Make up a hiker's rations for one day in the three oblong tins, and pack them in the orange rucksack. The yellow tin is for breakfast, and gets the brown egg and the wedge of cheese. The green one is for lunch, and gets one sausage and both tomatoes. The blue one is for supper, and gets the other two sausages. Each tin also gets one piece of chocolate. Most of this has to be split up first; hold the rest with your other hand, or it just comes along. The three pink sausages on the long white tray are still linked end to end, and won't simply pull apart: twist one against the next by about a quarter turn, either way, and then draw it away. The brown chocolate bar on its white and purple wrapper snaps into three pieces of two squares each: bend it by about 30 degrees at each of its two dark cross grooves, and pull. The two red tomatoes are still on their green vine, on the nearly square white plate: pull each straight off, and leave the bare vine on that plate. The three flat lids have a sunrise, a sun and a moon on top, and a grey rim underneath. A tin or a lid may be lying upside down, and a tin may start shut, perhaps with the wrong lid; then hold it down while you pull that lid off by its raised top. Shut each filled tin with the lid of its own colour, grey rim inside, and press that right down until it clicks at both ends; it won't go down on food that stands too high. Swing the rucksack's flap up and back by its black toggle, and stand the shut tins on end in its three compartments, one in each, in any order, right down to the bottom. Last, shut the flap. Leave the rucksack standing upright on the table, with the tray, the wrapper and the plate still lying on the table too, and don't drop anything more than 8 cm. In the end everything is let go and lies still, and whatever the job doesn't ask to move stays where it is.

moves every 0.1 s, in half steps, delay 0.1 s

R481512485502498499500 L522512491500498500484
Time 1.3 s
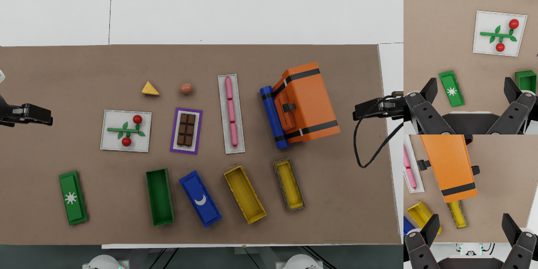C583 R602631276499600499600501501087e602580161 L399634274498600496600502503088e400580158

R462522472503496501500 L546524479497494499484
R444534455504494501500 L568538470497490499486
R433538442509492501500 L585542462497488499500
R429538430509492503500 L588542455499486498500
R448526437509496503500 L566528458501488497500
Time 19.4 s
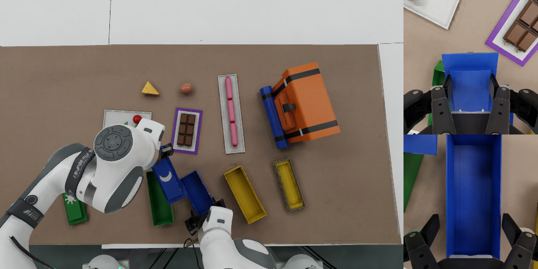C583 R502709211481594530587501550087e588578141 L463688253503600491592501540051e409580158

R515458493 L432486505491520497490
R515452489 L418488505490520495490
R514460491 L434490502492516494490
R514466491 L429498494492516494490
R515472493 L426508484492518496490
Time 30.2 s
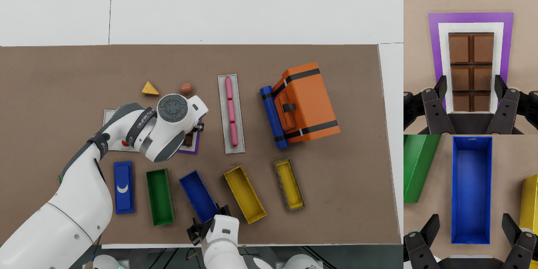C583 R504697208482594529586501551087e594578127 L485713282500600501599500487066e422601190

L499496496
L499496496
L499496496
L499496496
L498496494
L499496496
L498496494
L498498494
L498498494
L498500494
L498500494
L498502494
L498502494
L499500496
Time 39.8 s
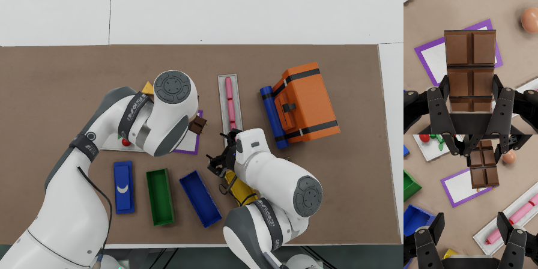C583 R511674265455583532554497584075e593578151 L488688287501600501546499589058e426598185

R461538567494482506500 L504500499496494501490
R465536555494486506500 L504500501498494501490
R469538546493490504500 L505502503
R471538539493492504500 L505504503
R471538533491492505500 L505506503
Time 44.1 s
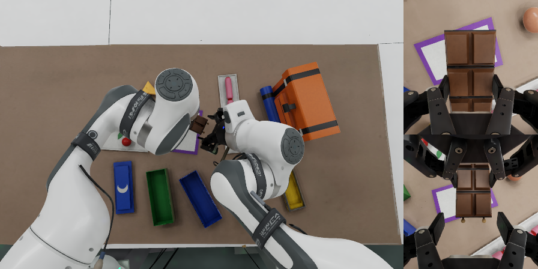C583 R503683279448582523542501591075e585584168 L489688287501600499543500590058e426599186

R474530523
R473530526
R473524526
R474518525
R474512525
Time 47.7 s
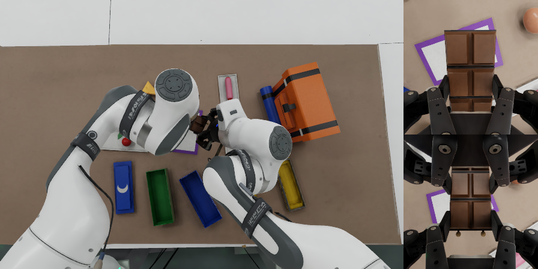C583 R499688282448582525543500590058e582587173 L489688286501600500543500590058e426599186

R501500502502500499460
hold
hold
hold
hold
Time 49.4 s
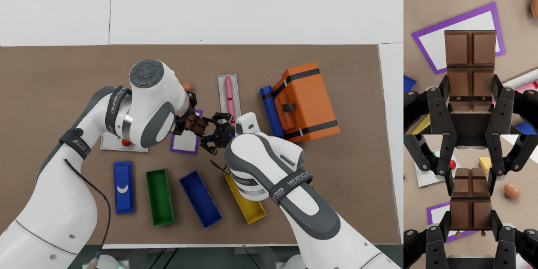C583 R499689281427558536544499590058e586587175 L490689285519598490544501590058e422599188

R526506496506498513490 L482504514494498489490
R537506490502498508490 L474504517498498492490
R535504491 L475502519498500494490
R528490489500500506490 L482502514498500494490
R517480488501500508490 L494502506498502494490
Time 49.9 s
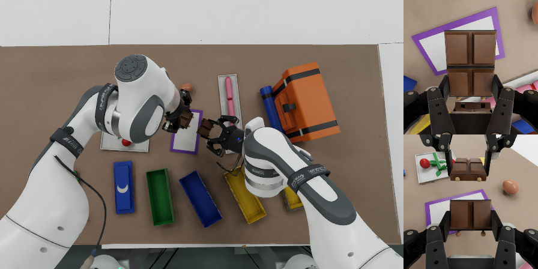C583 R504692280424554537543498590058e588587175 L486689287523597489542501591058e419599189

R513476487501500508490 L501502502498502494490
R511476490501498508490 L501502502498502494490
R510478493501498508490 L499500503498502494490
R511480494501498508490 L497500505498502494490
R511482494501498508490 L497500505498502494490
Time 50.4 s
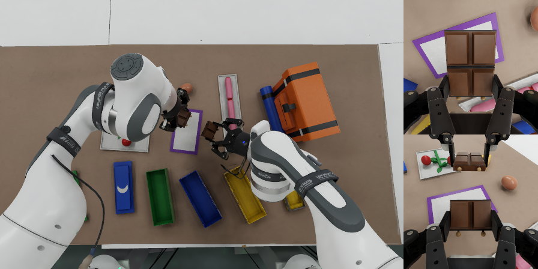C583 R508692278425554538543498590058e590585172 L485689288523597489542500591058e418599189

R510482497499498509490 L499500504496502495490
R504480499499500509490 L503500501496502495490
R499480503501500508490 L504500501496502495490
R495480504501498508490 L506500500496502495490
R493480504501498508490 L506500500496502495490
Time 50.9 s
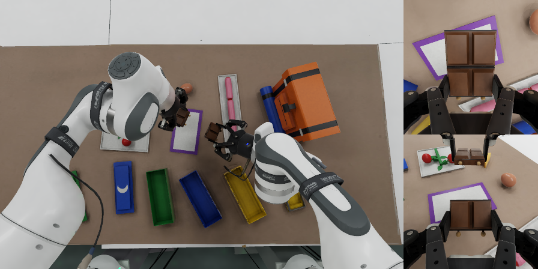C583 R510692276425554538543498590058e590584171 L484689289523597489542500591058e418599189

R493480504499498511490 L506500500496500495490
R495484504501500508490 L505500503
R497488503 L504500505
R496494501 L506500504
R496498499 L506500504
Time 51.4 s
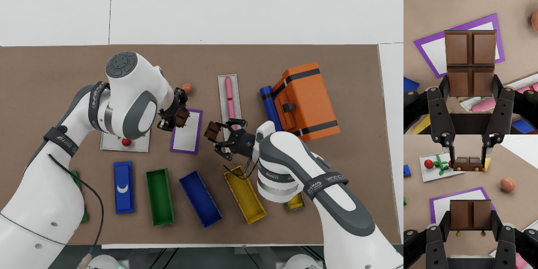C583 R510690277422551537543499590058e591584170 L484689288525596487543501590058e418599189

L506500504
L506502504
L503502503
hold
hold
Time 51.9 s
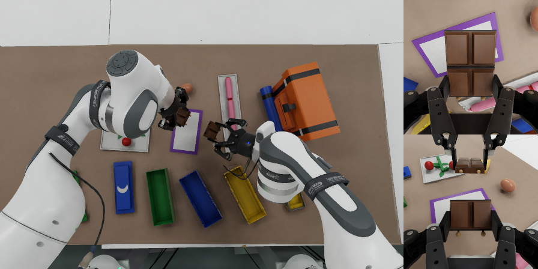C583 R509689277422550537543499590058e591584170 L484689289526596487543501590058e418599190

hold
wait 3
R503502484500492494490 L496500493504510499490
R506500467500484487490 L492498488506518500490
R504500440500472479490 L487498479510532499490
R501494418500464473490 L480498471515542500490
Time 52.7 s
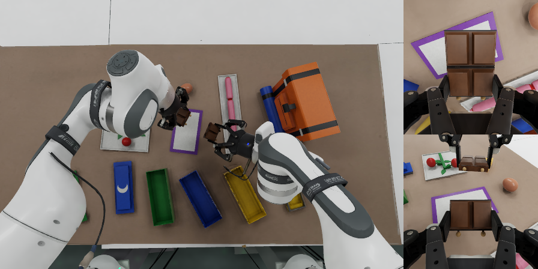C583 R510690275422553535539497592058e591583169 L484690289525596487547499588058e418599190

R490490404498460469490 L476498464517550501490
R485488400498458467490 L473496461518552503490
R478490398497458465490 L470494459520554502490
R474494401499458465490 L466496460520554504490
R474500405499458465490 L464496461520554504490
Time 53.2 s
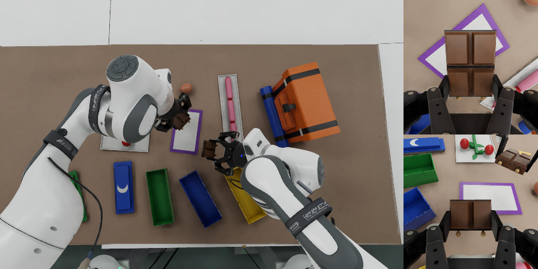C583 R506689260427567515512491599058e591581161 L483690285524596487572492569058e418597187

R472504408499458465490 L462498462521554506490
R472508412498458463490 L461498462521556506490
R471510415500458462490 L461498462521556506490
R470516419501458464490 L462498462521556506490
R467518424503458463490 L462496462521556506490
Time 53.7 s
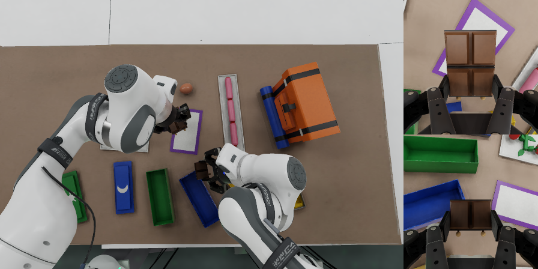C583 R500691242442581496481492598058e590579156 L480689280521597488591486540058e416593183

R466528433504460465490 L462496462521558506490
R465536442502460466490 L462496462519558507490
R466546460501466470490 L461498462519558507490
R467556477500470475490 L461498464519556507490
R472546498499482484490 L461498464519556507490
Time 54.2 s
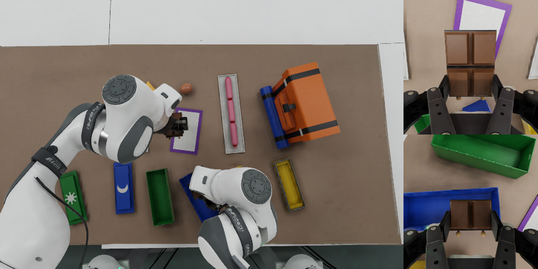C583 R497697226463592485455496589058e588580155 L477689276517598489598483505058e414590179

R475532512499490490490 L461498464519558507490
R479518519498496494490 L461496462520558508490
R481506521 L461496462520558508490
R485502519 L462496462518558509490
R487502517 L463498464518558509490
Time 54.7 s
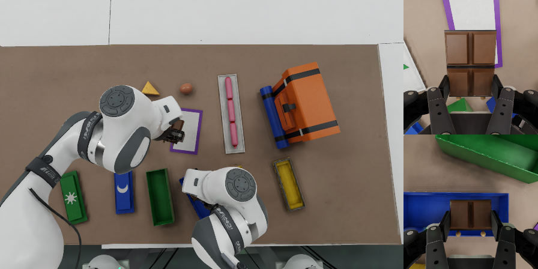C583 R495701225468593482449499586058e586581160 L474689271514599491594484469058e413587175

R488504514 L461498464518558509490
R489506512 L462498466518558509490
R494506508 L460498467518558509490
R499504504 L459496465518558509490
L459496465516558510490
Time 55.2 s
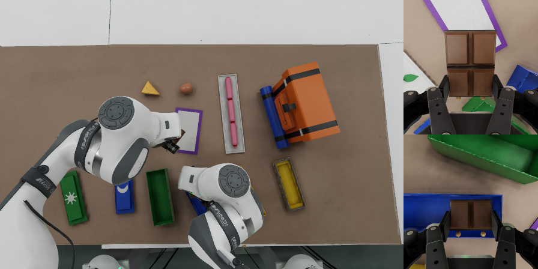C583 R493702227469593482449500586058e585582163 L471689266511599493577487438058e411585170

R503496497 L459496465516558510490
R503496497 L462498466516560510490
R503496497 L462498466516560510490
R503496497 L460498467516560512490
R504496499 L460498467516558512490
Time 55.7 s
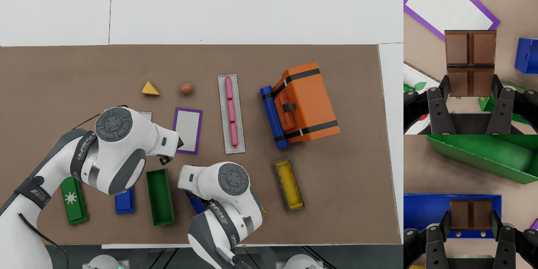C583 R493702227469593482449500586058e585583164 L467689262508600494550491414058e410583165

R506496498 L460498467514554512490
R506496498 L462498468514546510490
R504496499 L464498472514540510490
R506496498 L465498478511530509490
R506496498 L465498478511528509490
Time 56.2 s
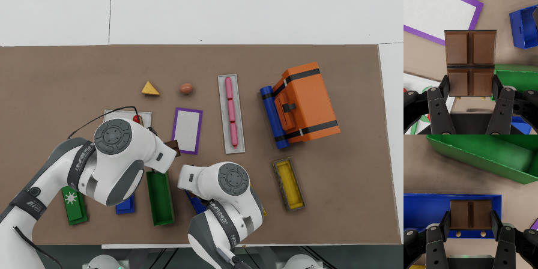C583 R493702227469593482449500586058e585583163 L465689257505600495523494403058e410581161

R505496496 L465498478511526509490
R505498496 L465498478511526509490
R505500496 L469498483511518509490
R503504497 L472498486511512509490
R503504497 L474498492511508509490
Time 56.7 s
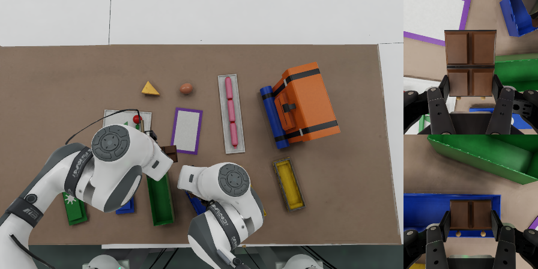C583 R493701227469593482449500586058e585582163 L463689255504600496512495401058e409580158

R504504499 L477498493511508507490
L477498493511506507490
L477498493509506508490
L479498492508504506490
L485498492506504504490
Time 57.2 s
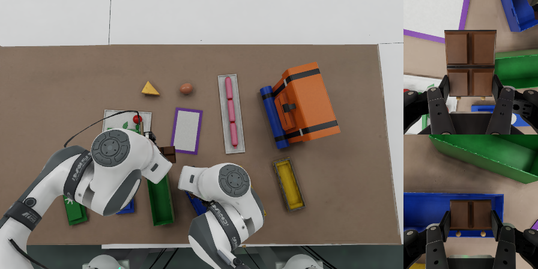C583 R494702227470594482449500586058e585582163 L461689255501600498509498400058e409580156

L492498496
hold
hold
L504502505
L504502505
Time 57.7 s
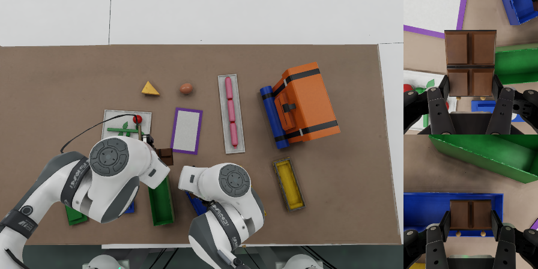C583 R494702227470594482449500586058e585582163 L459688253500600501508501400058e408579153

L504502505
L504502505
L504502505
L504502505
L504502505
L504502505
L504502505
L504502505
L501502504
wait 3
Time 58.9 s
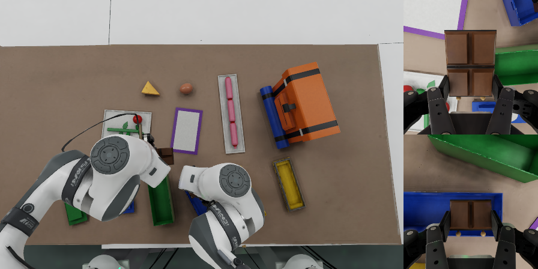C583 R494702227470594482449500586058e585582163 L460688254500600501508501400058e409579154

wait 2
R497506499
R497514497500502500490
R497526497
R495536497
R493542498
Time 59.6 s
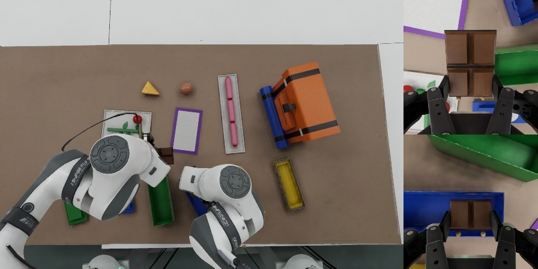C583 R494703227470594483450499586058e585582163 L460689254500600501508501400058e409579154

R492546501
R488540502
R489538504
R487536504
R489534506
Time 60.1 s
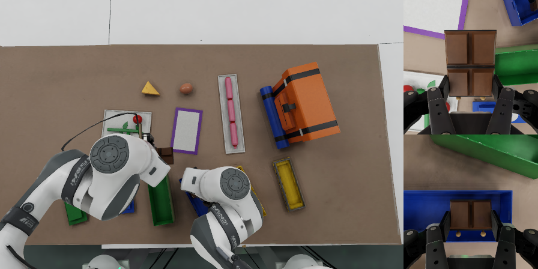C583 R495708226470594484450499587058e584583164 L460689254500600501508501400058e409579154

R489532506
R489532506
R489532506
R490532503
R491528505
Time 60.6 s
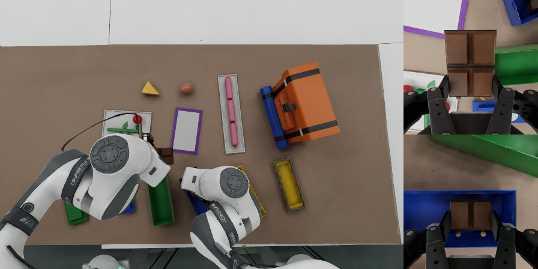C583 R494711226469594483451499587058e583584167 L460689254500600500508500400058e409579154

R491522505
R491518505
R491514505
R491514505
R492514507
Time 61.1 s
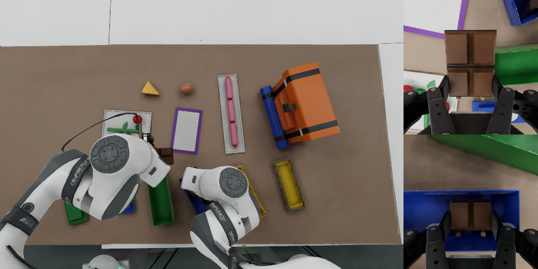C583 R494713226469594483451500587058e583585168 L460689254500600500508500400058e409579154

R492510507
R494506508
R494500508
R496496506
R499496503
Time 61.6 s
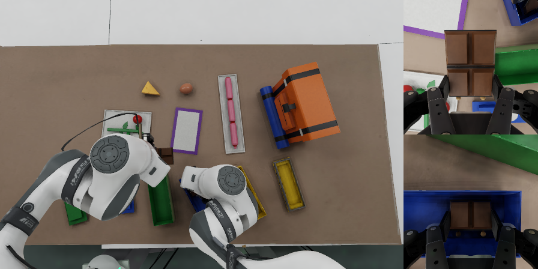C583 R493715227469594483450500587058e582586170 L460689254500600500508500400058e409579154

R499496498
R501498497
R503498495
R503498497
R503498497
R503498497
R503498497
R503498497
hold
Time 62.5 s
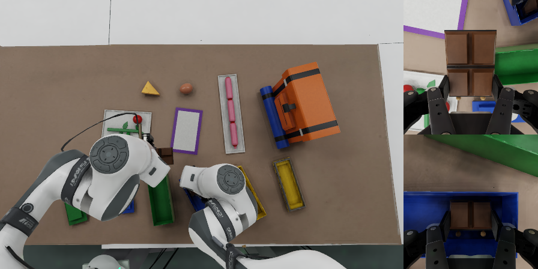C583 R493715227469594482450500587058e582586170 L460688254500600500508500400058e409579154

hold
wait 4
R502498499502502499514
R502498499502502499507
R502498499502502499507
hold
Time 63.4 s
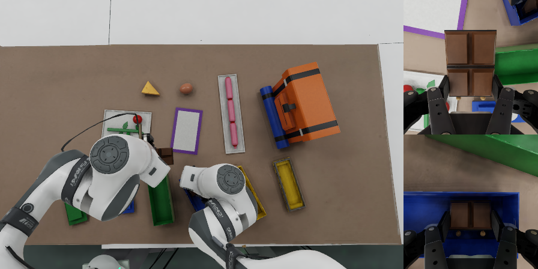C583 R493715227469594482450500587064e582586170 L460688254500600500508500400058e409579154

hold
hold
hold
hold
hold
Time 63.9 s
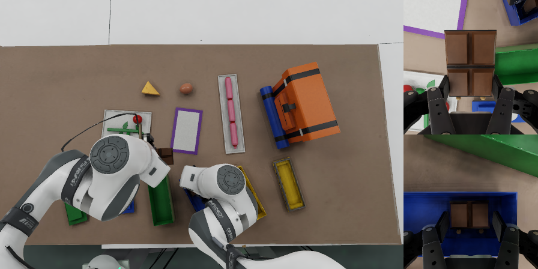C583 R493714227469594483450500587064e582586170 L460688254500600500508500400058e409579154

hold
hold
hold
R503496501
R503494501
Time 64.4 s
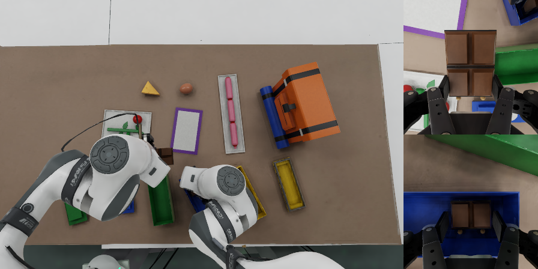C583 R493715226470594483451500587064e582585169 L460688254500600500508500400058e409579154

R506478506
R511464507
R518440511
R527422512496502501500
R524404524494508506500
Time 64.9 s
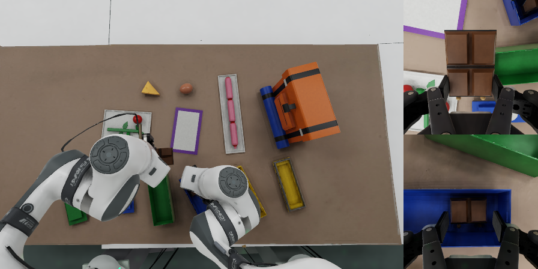C583 R494710228470594485451498587064e583584166 L460688254500600500508500400058e409579154

R515390535493516511500
R491384551489526518500
R470384564486532523500
R445394578486536528500
R428406590485538530500
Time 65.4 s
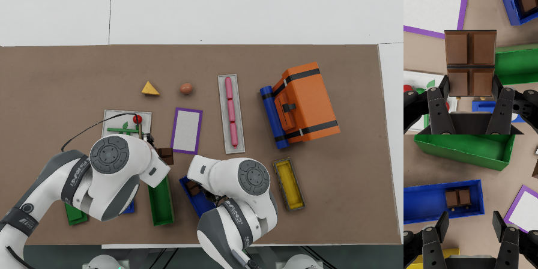C583 R497691237462592490463495593064e588580158 L460688254500600500508500400058e409579154

R421434582484534528500
R420462570483526526500
R425486560484520522500
R429500554487516519500
R439504545488512516500
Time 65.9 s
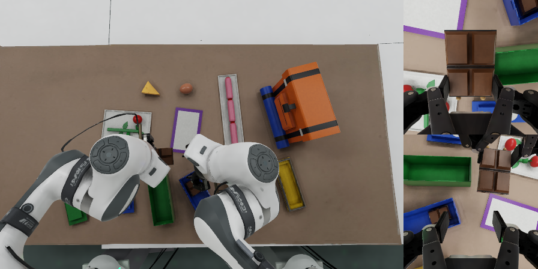C583 R488679248451587495483496598064e587581161 L460688254500600500508500400058e409579154

R440508536490510516500
R445508530490508516500
R445508526492506515500
R449508525492506515500
R449508525492506515500
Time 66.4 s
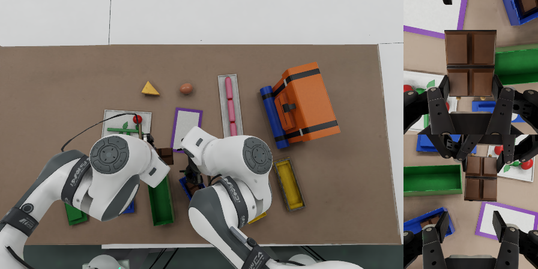C583 R484680252448585497488497599064e586583166 L460688254500600500508500400058e409579154

R451508524492506513500
R451508524492506513500
R456506520494504513500
R462506519493502511500
R465504515493502511500
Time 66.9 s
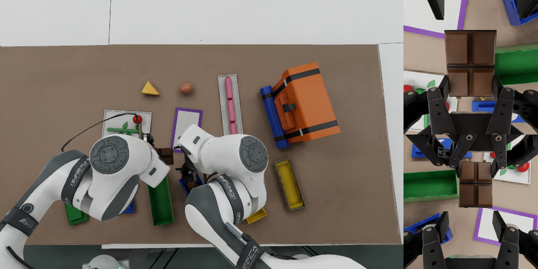C583 R481680254446584498491497600064e585584168 L460688254500600500508500400058e409579154

R467504515493500511500
R469504514493500511500
R469504514493500511500
R473506513494500508500
R482506510496498506500
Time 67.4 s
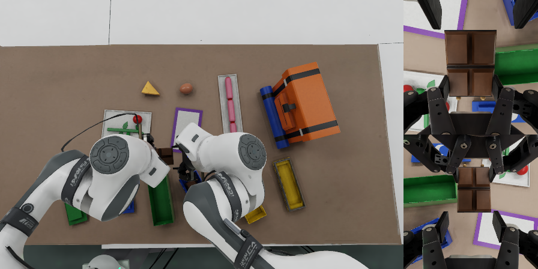C583 R478680254444583497493499600064e584585169 L460688254500600500508500400058e409579154

R492504507
hold
R504496499
R506496494
R506496492
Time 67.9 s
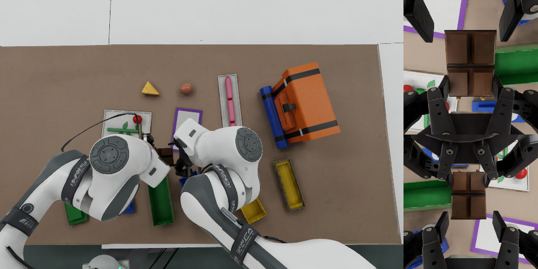C583 R476681256442581496492500600064e583587173 L460688254500600500508500400058e409579154

R506498492
R508498493
R509498495
R507496496
R507496496
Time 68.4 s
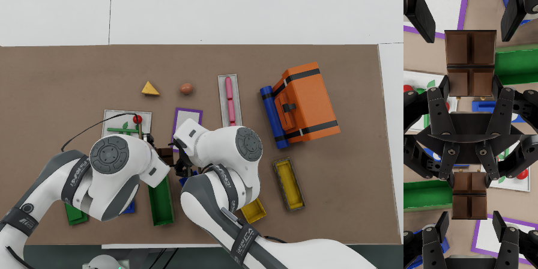C583 R476682256442581495492500600064e583587173 L460688254500600500508500400058e409579154

R505496496
R505498496
R505500496
R505502496
R505504496
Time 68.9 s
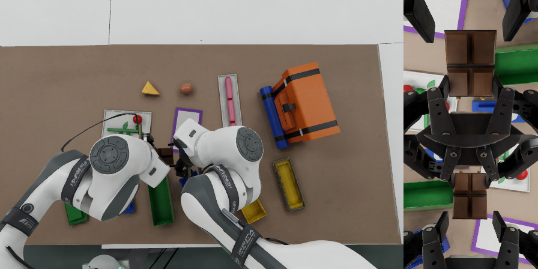C583 R476681256442581495491500600064e583586172 L460688254500600500508500400058e409579154

R505504496
R504502499
hold
hold
hold
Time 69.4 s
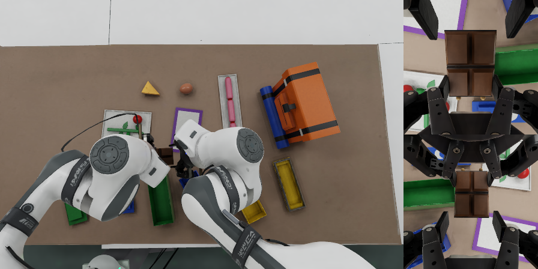C583 R477681255442581495491500600064e584586172 L460688254500600500508500400058e409579154

hold
R499500503502502499511
R499500503502502499511
R499500503502502499511
hold
hold
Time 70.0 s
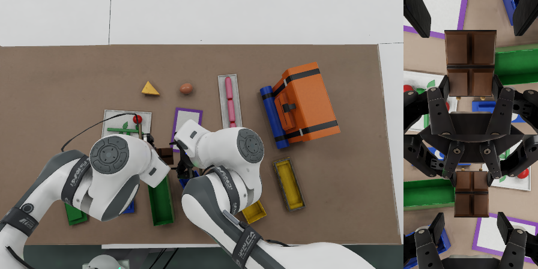C583 R477681255442581495491500600075e584586172 L460688254500600500508500400058e409579154

hold
hold
hold
hold
hold
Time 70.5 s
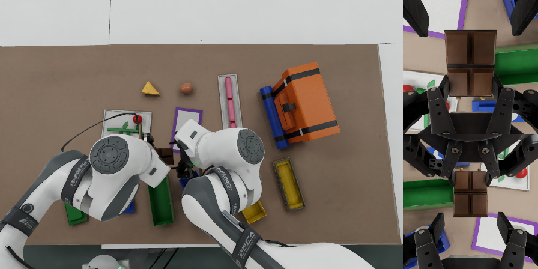C583 R477681255442581496492499600075e584586172 L460688254500600500508500400058e409579154

R497506499
R494510500
R490518501
R486524502
R484528503
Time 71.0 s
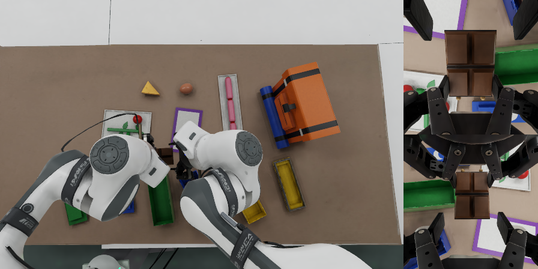C583 R476681255442582496492499600075e583586172 L460688254500600500508500400058e409579154

R483528506
R482530508
R480530511
R479532513
R479530513
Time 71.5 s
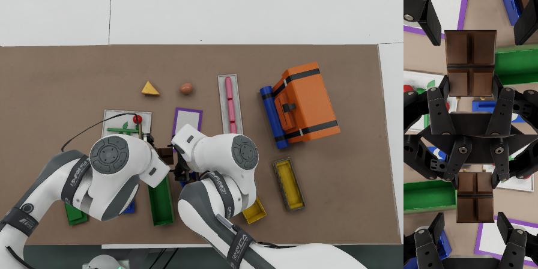C583 R474684253442582497493499600075e582587172 L460688254500600500508500400058e409579154

R482526514
R483520514
R486516515
R488512514
R488512514
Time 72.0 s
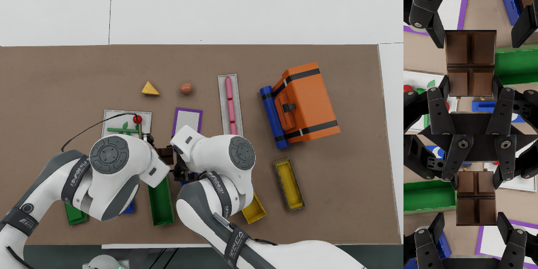C583 R473686253442582497493499600075e582587173 L460688254500600500508500400058e409579154

R488510514
R488508514
R489504512
R494500506
hold
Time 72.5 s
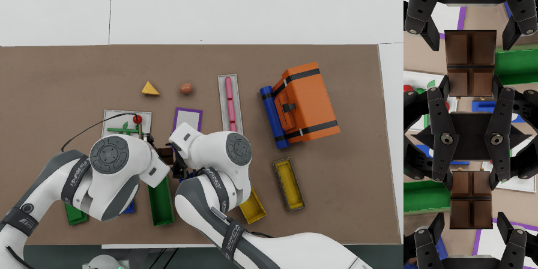C583 R472688255442582496492499600075e581589176 L460688254500600500508500400058e409579154

R501496497
R503496495
R504496494
R504498494
R504498494
R504498494
R504498494
R505498496
R505498496
R505498496
R505498496
R505498496
R504498494
R504500494
R504500494
